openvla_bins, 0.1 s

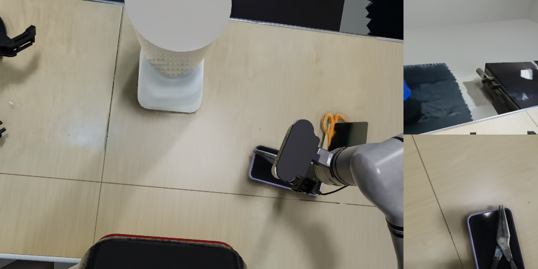R 203 74 784, -10 13 99, 44 -88 16, 49. L -344 -196 693, 25 -65 72, 93 37 1, 66. Camera 848, 10 -12 -99

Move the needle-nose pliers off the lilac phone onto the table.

127 127 129 128 128 128 188 128 128 128 128 128 128 255
